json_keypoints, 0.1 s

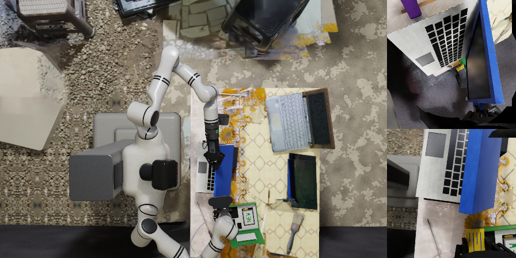R 318 -205 109, 0 0 -100, 99 10 0, 35. L 278 8 245, 10 -95 -31, 88 -7 48, 6. Camera 201 215 1998, -1 -3 -100, 100 0 -1
{"right": {"points": [317.9, -204.9, 229.4, 290.4, -207.6, 109.4, 345.2, -202.0, 109.4]}, "left": {"points": [266.4, 121.1, 282.1, 289.4, 6.7, 251.3, 266.7, 8.4, 238.9]}}

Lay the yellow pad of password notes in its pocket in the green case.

{"right": {"points": [336.8, -213.9, 220.0, 316.2, -215.9, 100.0, 357.2, -211.3, 99.9]}, "left": {"points": [250.0, 123.9, 270.4, 274.3, 9.5, 241.8, 257.8, 10.6, 230.6]}}
